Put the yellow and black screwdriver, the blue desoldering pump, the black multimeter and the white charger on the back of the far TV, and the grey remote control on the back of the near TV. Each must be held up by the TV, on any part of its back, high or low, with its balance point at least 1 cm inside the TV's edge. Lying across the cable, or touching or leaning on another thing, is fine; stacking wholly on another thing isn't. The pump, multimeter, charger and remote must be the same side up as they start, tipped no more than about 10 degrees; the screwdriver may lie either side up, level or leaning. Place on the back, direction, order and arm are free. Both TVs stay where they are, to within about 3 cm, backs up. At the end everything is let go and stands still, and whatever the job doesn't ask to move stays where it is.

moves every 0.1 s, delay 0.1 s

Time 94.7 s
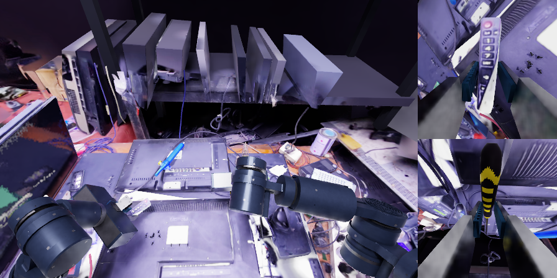C543 R520654350498591541400501494016e586598296 L440646322513589545572523434027e411633253 E500543

hold
hold
hold
L500506501
L500512501499499501490
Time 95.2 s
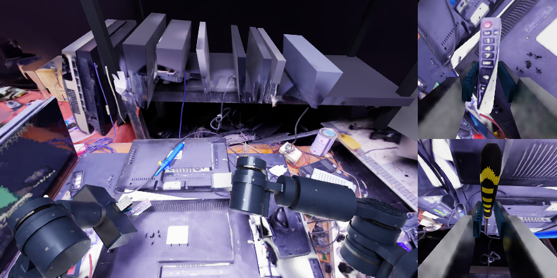C543 R520654350498591541400501494016e586598296 L440647322514588545572522434026e410634252 E500543

L500513500
L501510500
L500508500
L500506500
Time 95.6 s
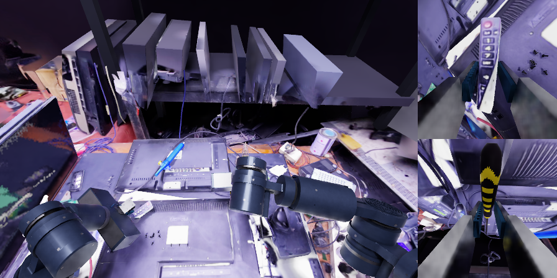C543 R520654350498591541400501494016e586598296 L441651322513589544572522434026e409634250 E500543

L500504500
L500502500500500500516
L500500499500500500516
L500500500500500500506
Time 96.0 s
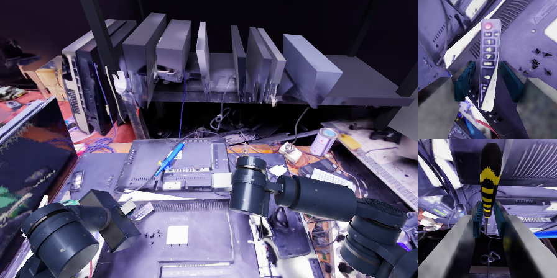C543 R520654350498591541400501494016e586598296 L441653322513589544572522434039e408635248 E500543

hold
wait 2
L501494499
L502488498
L503486498
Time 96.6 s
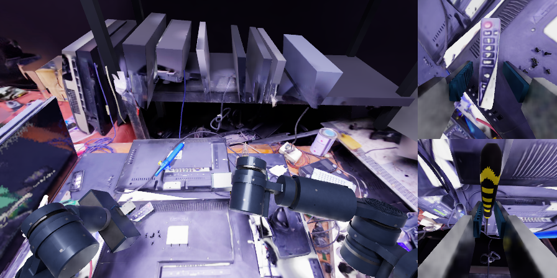C543 R520654350498591541400501494016e586598296 L441652322513589544572522434042e409635249 E500543

L503486498
L502490499
L501489500500500500540
L500487500500500500540
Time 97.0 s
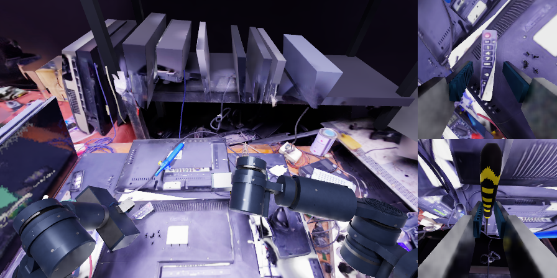C543 R520654350498591541400501494016e586598296 L442647321512589544572522434051e412633253 E500543

L500485501501500499530
L500485501500500500509
L501486500
L501492500
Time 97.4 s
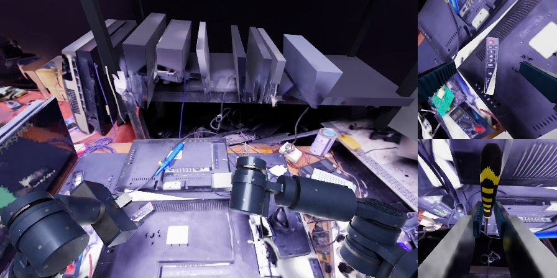C543 R520654350498591541400501494016e586598296 L441640321512589544572523434089e414631258 E500543

L500498500
hold
hold
L497499502501499499500e500500499
L488497506501494498500e502500499
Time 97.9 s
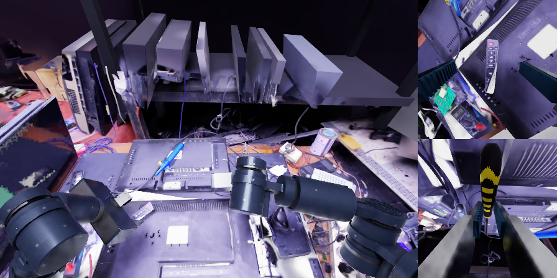C543 R520654350498591541400501494016e586598296 L441639321512589544572523434089e416630259 E500543

L476495511501489497500e505500500
L465496513500485496500e507500500
L455499511499480495500e508500499
L448504505498477494500e510500498
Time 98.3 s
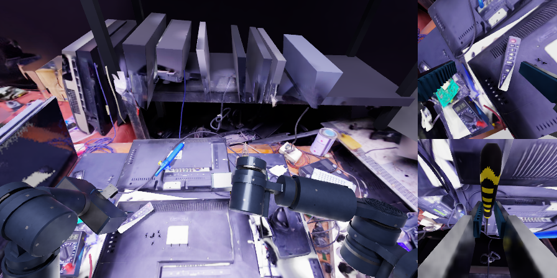C543 R520654350498591541400501494016e586598296 L429638326509588547584519449089e418630259 E500543

L444510497496476494500e512500496
L445517489494476494500e513499497
L448523479492476495500e513499496
L454527471490477495500e514499496
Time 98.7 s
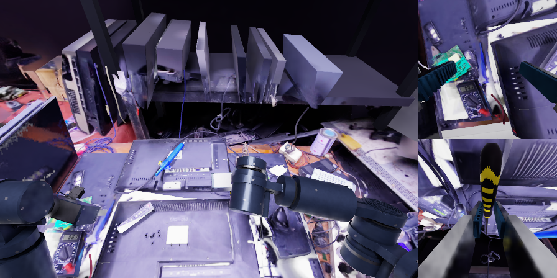C543 R520654350498591541400501494016e586598296 L406643323500591542598509482089e423630258 E500543

L464528466489480495500e514498496
L472527464489482495500e513498496
L481523466491486496500e511498496
L488517473493490497500e508499497
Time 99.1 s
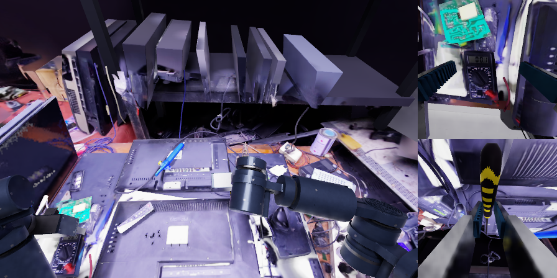C543 R520654350498591541400501494016e586598296 L391655308496596527600501510089e428630256 E500543

L494510484495494498500e504499499
L498504494498498499500e501499500
hold
hold
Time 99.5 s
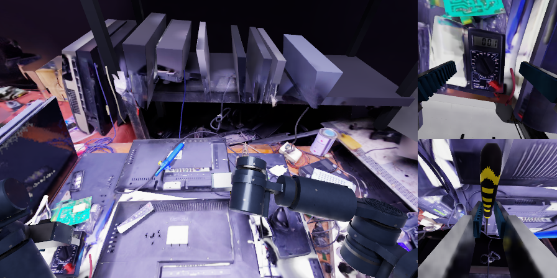C543 R520654350498591541400501494016e586598296 L388659303497598521598499517089e430629255 E500543

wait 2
L500506500
L500512500
L500514499499501500500
L500512500
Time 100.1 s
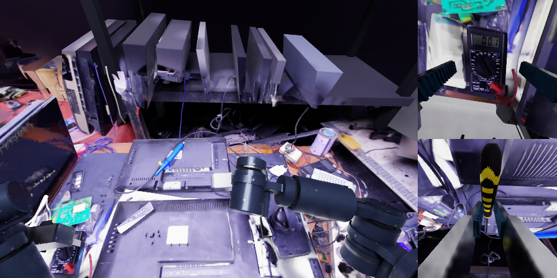C543 R520654350498591541400501494016e586598296 L388661303497598521599500517089e430630253 E500543

L500512500e493507486
L500514500e491508483
L499515500
L499514500
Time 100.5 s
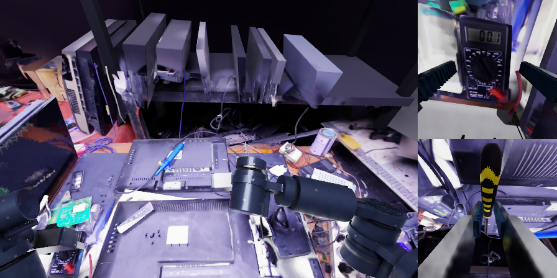C543 R520654350498591541400501494016e586598296 L388667303497598520599500516089e429632248 E500543

L500509500
L500507500e491505489
L500506500e488506489
L499504499500501501490
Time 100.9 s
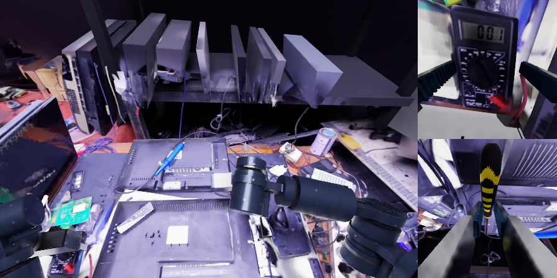C543 R520654350498591541400501494016e586598296 L388671303497598520599499516089e427633244 E500543

L500501500500501500490
L500500500500500500480
L500500500500500500480
L500500500500500500480
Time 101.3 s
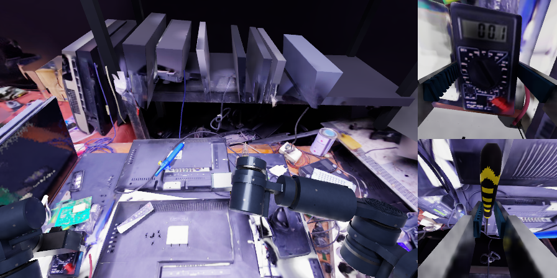C543 R520654350498591541400501494016e586598296 L388672303497598521599500515073e426634243 E500543

L500500500500500500490
L500500500500500500490
L500494500500500500490
L500488500
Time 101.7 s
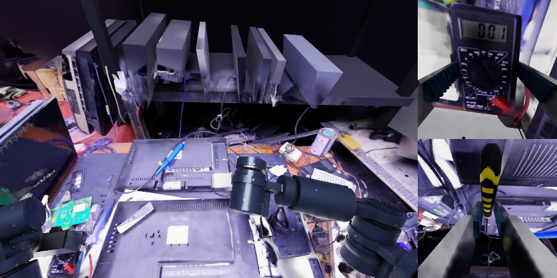C543 R520654350498591541400501494016e586598296 L388672303497598520599500515073e426634243 E500543

L500486500
L500485501e490501508
L500485501e489501508
L499486500
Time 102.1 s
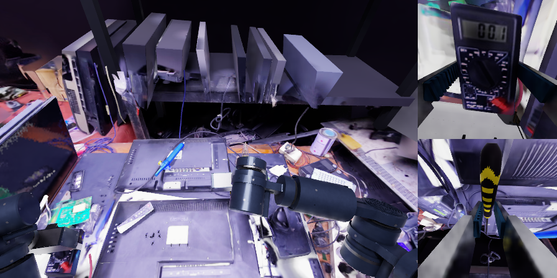C543 R520654350498591541400501494016e586598296 L388666303497598520599500515073e424634247 E500543

L500489501
L501489503
L502488505
L502487506
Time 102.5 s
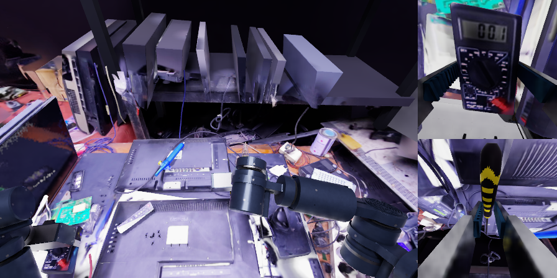C543 R520654350498591541400501494016e586598296 L389661303498598520599499515073e422633251 E500543

L502488505
L501493503
L500498501
hold
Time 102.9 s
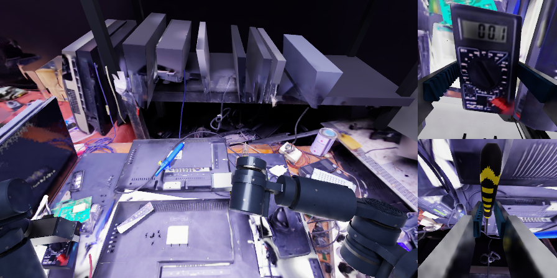C543 R520654350498591541400501494016e586598296 L390657305498598521599499515073e421632255 E500543

hold
B506501500
B510502500
B515503500
B519504500
B520505500
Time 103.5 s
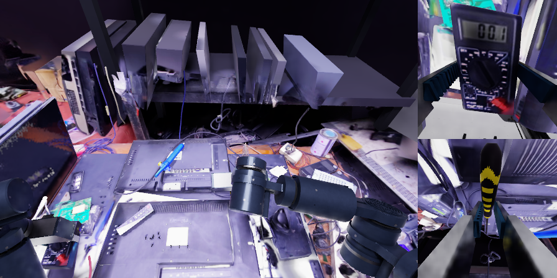C543 R519657352499591541400501496016e583602296 L387660309498598521599499513073e418635259 E500543

B520506500
B520506500
B520506500
B520506500
